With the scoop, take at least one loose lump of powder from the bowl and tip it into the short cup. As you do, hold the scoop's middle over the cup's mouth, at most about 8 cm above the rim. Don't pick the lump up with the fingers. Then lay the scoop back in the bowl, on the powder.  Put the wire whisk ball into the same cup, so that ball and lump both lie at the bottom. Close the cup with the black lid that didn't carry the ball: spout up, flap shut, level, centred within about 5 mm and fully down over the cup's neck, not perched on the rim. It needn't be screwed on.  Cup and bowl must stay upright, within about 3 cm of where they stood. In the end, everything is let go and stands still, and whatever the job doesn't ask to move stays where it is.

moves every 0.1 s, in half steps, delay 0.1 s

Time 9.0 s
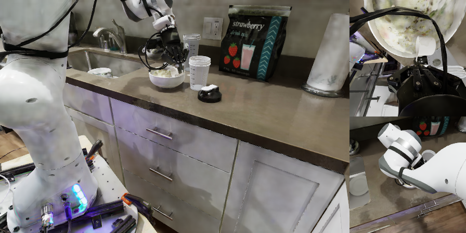C531 R507568451531581450584501555003e455470377

R492472507503444494498
R496480500502442492498
R500484496504442491498
R504484495504442491498
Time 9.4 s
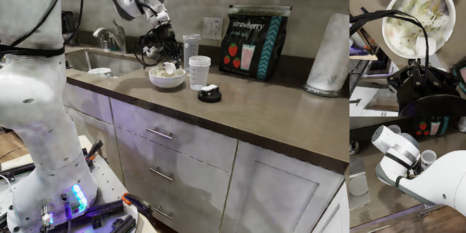C531 R505565457541584463567501575003e447467373

R503484494503442489498
R501486486503448489498
R497488479503452489498
R497494461501468490498
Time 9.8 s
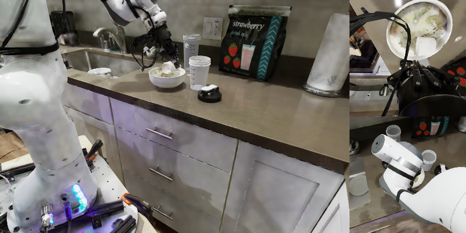C531 R504566460548585478544498590003e437463370

R501496447499480489498
R501496440499490489498
R500498441501494490498
R502496444501496490498
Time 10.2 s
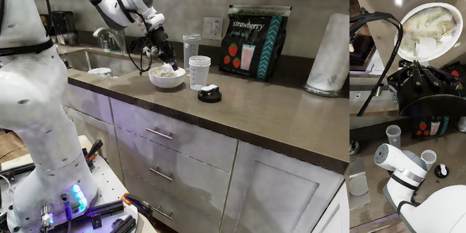C531 R503567457551584483534498594003e429462367

R500492445502498492498
R498492446501498493498
R496492447501498493498
R495492450501498493498
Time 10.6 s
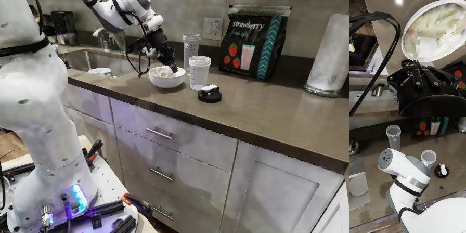C531 R502568452551584483534498594003e423461365

R495492453501498493498
R494492455501496493498
R495492457502496492498
R496492459503496494498
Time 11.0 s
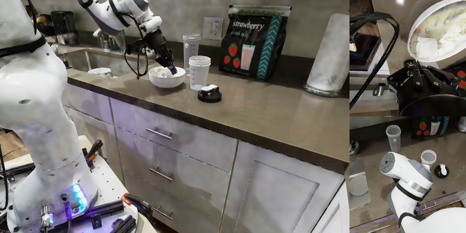C531 R501568448552584483534498594003e419461363

R496494459503498494498
R497492465502498495498
R499492473502498495498
R500492479502496495498
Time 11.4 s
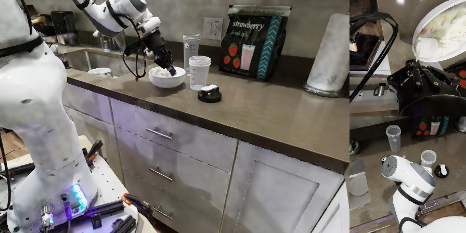C531 R500569445552584483534498594003e416461362

R501492481502496495498
R502488483500498496498
R503484485496498497498
R502482487492498498498
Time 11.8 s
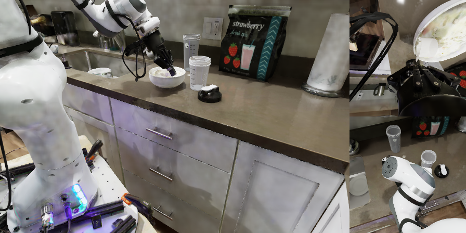C531 R500568445552583483534498594003e415461362

R501480490488498500498
R502478492487500500498
R504478498485500501498
R503484501483500502498
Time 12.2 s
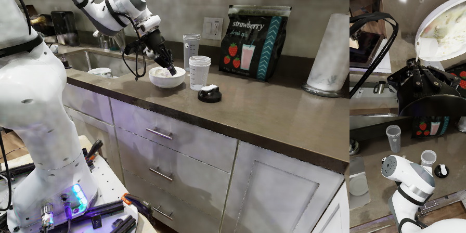C531 R501567444552583480533502594003e415461362

R500488504482500505498
R503490505481500506498
R506490506480500504498
R507490505480500504498
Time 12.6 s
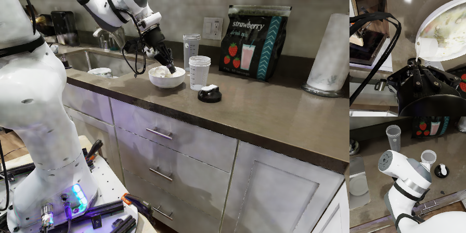C531 R500566444550583474533510594003e419461363

R510490506479500503498
R513488507479500503498
R515488506479500503498
R515484507479500503498
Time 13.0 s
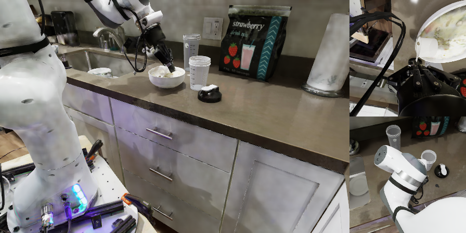C531 R499565445548582467533518593003e425461365

R517482507481500503498
R516474509480500504498
R518468513479500503498
R519464522475498505498
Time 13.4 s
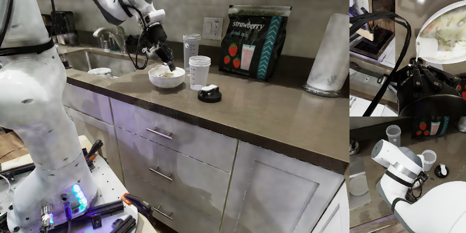C531 R500563445545580459532528590003e433463369

R520464532473498505498
R522466540472498506498
R523470547470500507498
R521480539478502505498
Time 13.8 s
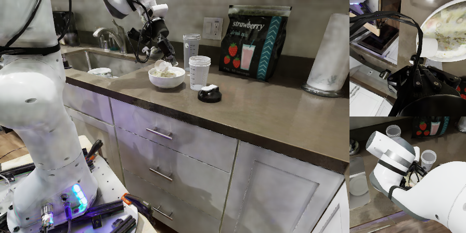C531 R501558448543576451530539587003e442465373

R518490529486502503498
R518494515493502499498
R517490507495502496498
R517484502496500493498
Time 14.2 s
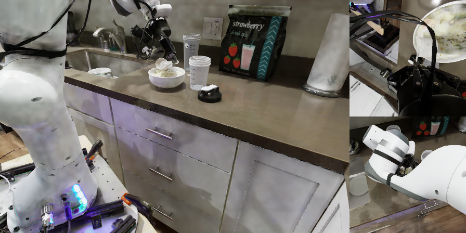C531 R501559452539574446528546584003e451470378

R514482501496500493498
R512486500497500495498
R507492501
R506498499
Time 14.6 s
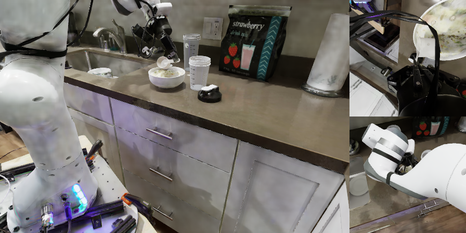C531 R503557452541573445529547584003e452470379

hold
hold
hold
hold
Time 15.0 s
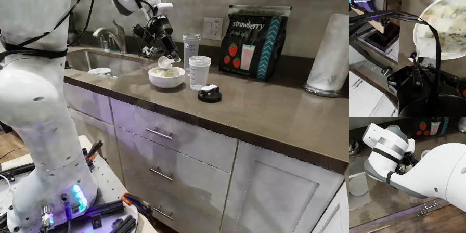C531 R504557452541572445530547583003e452470379

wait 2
R511462503502498495498
R522422506504498491498
R545394512509496484498
R565378515511494478498
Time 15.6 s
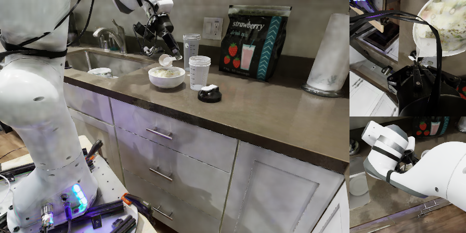C531 R506552453543572446531545584003e451470379

R583380514513492470498
R593392515514490467498
R596424518516488466498
R598454521517488468498
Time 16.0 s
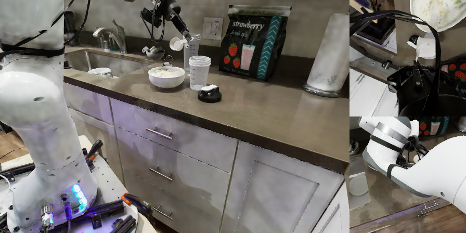C531 R517536456554568451534535587003e448468377

R586476519514488472498
R586498519516490471498
R587516521518490470498
R579526519519492472498
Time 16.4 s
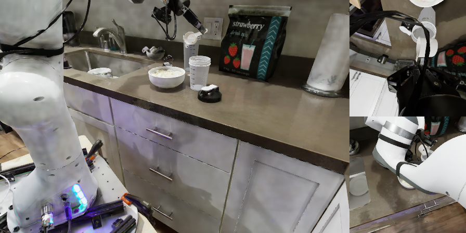C531 R531530459566562458534525591003e449468376

R551538506528494476498
R524542494537496480498
R502536483544498480498
R493524470546498480498
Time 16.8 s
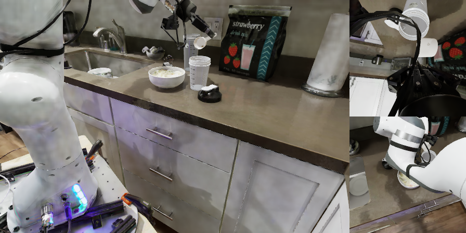C531 R540535462573559467534510594003e449468375

R485514460546500480498
R482510455546500480498
R481512453547500481498
R481514453545500482498
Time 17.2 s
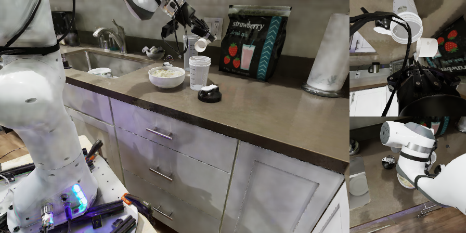C531 R540538461578559481533487593003e441464370

R481514453545500482498
R481514453545502482498
R480516456546502484498
R480516456546500484498
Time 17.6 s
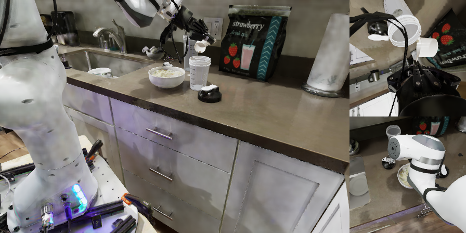C531 R539539458583555493531465588003e432461365

R481516458547500486498
R481518458547500486498
R482516462534500491498
R483514468522500495498
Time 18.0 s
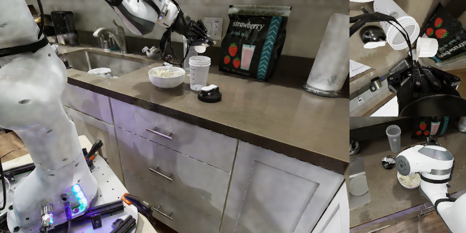C531 R539541456587549504527445579003e426461362

R484510475513500500498
R486506483510500501498
R464500483495498512498
R439496481481498524498
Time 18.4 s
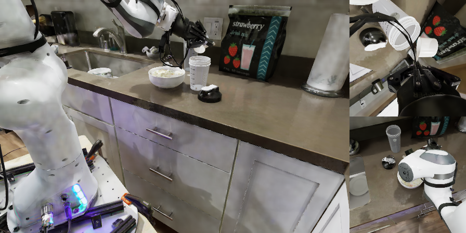C531 R537541454588547506527441576003e422461361

R419490481469496531498
R407482485462494535498
R403494480457492535498
R405508481457492537498
